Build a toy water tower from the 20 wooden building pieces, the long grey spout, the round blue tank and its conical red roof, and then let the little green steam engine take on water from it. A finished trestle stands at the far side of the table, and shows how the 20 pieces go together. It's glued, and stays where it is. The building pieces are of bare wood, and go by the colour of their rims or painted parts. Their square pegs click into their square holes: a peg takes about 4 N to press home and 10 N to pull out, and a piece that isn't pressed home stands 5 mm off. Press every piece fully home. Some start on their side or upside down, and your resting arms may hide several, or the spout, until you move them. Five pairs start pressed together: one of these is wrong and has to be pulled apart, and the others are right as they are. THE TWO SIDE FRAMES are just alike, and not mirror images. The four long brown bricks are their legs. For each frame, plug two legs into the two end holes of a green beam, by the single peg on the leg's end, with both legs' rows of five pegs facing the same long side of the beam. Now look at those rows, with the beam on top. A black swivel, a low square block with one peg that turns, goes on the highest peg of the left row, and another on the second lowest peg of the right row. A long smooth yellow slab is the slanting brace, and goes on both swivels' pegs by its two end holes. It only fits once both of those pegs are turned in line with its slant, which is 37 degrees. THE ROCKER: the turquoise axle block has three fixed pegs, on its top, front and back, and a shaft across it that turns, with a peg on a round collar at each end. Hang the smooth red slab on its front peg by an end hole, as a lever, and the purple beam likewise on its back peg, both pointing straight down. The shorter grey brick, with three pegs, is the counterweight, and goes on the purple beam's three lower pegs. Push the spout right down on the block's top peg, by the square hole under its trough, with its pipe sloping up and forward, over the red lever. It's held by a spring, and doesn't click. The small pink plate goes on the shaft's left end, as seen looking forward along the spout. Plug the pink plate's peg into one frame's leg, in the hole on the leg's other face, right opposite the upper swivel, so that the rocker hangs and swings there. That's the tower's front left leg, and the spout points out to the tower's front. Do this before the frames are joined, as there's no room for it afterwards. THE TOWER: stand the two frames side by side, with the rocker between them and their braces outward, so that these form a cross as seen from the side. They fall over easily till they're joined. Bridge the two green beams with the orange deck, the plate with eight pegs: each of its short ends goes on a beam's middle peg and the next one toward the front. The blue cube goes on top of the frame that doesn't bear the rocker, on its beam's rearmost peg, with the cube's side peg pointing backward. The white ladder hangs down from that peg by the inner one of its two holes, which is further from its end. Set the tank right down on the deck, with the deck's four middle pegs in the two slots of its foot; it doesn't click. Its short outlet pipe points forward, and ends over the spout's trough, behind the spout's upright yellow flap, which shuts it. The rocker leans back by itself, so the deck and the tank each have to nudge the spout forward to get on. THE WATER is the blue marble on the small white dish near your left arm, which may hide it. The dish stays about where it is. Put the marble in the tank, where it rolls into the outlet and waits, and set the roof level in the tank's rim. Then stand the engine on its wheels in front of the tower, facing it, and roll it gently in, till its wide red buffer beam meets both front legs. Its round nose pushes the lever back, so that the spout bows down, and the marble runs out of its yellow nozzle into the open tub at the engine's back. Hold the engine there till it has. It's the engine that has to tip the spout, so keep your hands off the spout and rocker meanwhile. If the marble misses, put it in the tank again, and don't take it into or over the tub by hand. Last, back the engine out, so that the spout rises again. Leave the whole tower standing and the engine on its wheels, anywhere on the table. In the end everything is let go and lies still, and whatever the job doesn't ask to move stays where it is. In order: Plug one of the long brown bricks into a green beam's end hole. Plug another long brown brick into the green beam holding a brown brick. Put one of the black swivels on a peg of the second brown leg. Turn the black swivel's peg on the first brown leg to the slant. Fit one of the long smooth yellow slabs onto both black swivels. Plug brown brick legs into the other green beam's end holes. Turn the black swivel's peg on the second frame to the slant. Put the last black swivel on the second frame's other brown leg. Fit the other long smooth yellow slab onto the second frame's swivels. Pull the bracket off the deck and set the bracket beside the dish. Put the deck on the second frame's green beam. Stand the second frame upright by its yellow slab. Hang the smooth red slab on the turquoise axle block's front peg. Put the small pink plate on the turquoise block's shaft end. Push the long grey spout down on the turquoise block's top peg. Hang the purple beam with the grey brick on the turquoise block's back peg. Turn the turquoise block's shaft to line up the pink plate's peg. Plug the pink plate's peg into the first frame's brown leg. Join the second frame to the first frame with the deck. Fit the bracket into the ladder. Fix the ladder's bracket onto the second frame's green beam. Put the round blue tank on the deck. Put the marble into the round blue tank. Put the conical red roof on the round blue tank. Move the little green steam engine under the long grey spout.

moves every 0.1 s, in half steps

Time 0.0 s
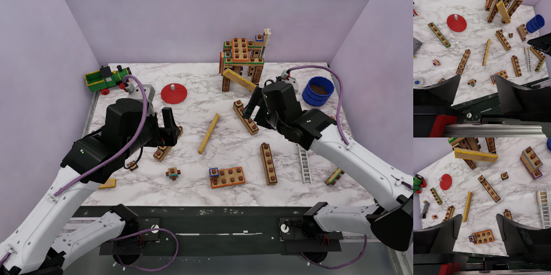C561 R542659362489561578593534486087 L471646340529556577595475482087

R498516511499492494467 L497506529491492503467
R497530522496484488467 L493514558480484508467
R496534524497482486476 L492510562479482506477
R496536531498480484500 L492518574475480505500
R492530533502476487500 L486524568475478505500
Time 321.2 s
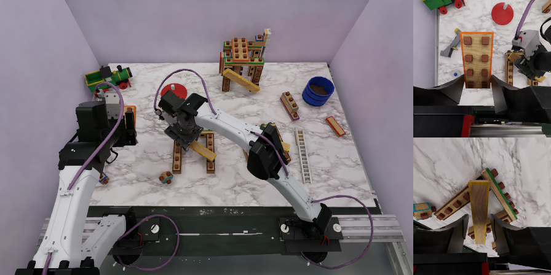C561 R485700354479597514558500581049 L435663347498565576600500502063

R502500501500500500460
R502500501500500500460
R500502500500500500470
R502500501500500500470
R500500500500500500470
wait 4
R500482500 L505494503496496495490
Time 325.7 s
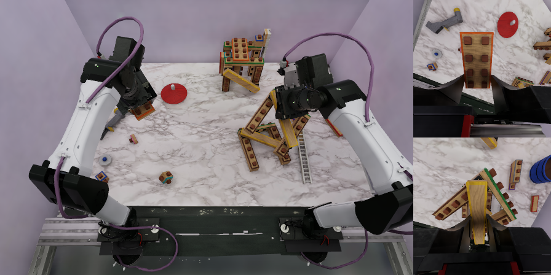C561 R562657361480581555595501532031 L448651364482586548583487554063

R570494499526522505490 L493506496487480513490
R557490504521518504490 L491508492489484512490
R556486506525518502490 L489510488488482514490
R553492507528518502490 L489510488488482514490
R567506494528522502490 L492506494488480514490
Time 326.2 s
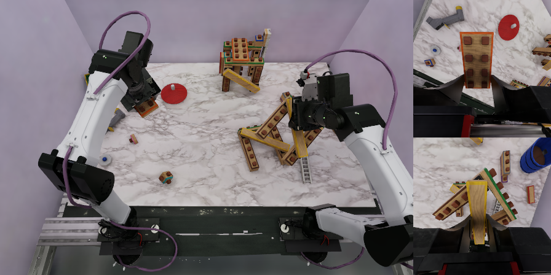C561 R574660353485576563598502521031 L451650367478587544578489562063

R575510485528526502490 L495510497487478516490
R573506488531526501490 L493512493486478517490
R568508492533526501490 L492512490488478518490
R547500509527518499490 L486510486489482517490
R518458531532500492490 L479508481490488515490
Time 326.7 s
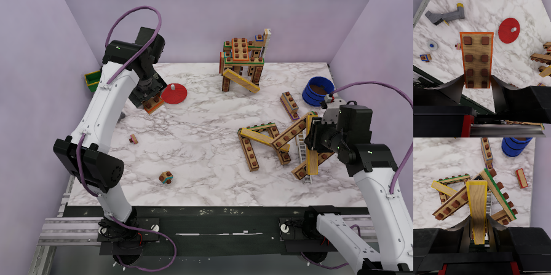C561 R587666342496569572600501504031 L454651370473588539572491569063

R493416553538486487490 L476506479490492515490
R490414558536484486490 L476506479492494516490
R487390556544480481490 L476506479492496516490
R487368556550478478490 L476506482493496514490
R487372552548480482490 L481506482492498512490
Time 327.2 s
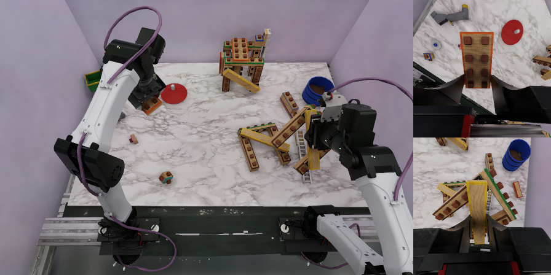C561 R584659345492561578599494515031 L452651369469587537570495571063

R487362549551480481490 L487506487493498510490
R487360544552482479490 L492506490496500507490
R487372542547484481490 L496506495
R486362536551484481490 L498506499
R490354534554484480490 L500506500
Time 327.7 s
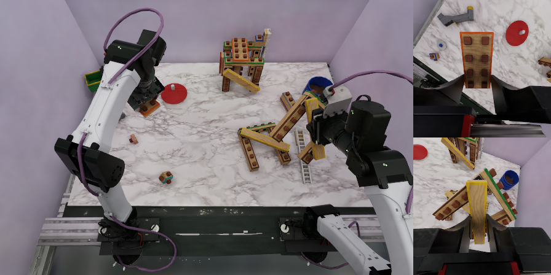C561 R581647346486550585596484525031 L451652367465587535570499572063

R492360531551488481490
R491350528555488482490
R490344522557488480490
R491352521555490482490
R494344513557490483490
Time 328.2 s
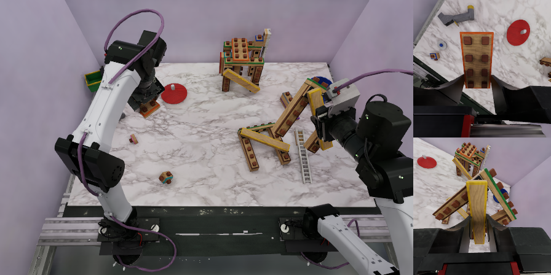C561 R578631344479534592590469532031 L451652367465587535570500572063

R494340508559490484490
R497342508556492484490
R494336501558492485490
R494336494559492487490
R497340491559494487490
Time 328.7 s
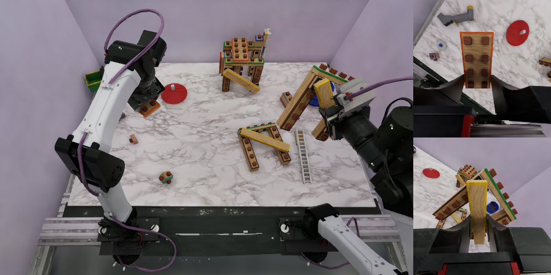C561 R576616340473518595584456533031 L451652367465587535570499572063

R503338485561496488490
R506336480561498488490
R509336479562498490490
R508358488552500494490
R509370489548502496490
